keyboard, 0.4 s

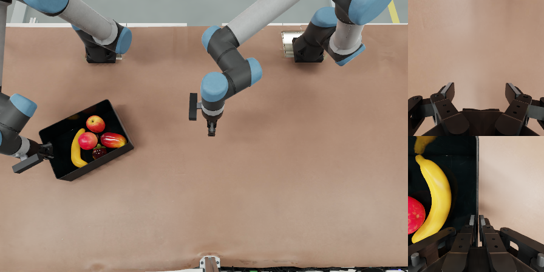R -634 984 231, 4 100 3, -86 5 -50, 6. L 36 890 343, 1 100 -1, 3 0 100, 74. Camera 1087, 1 95 31, 100 -1 0

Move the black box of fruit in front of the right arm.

R> r1 x5 L> x1
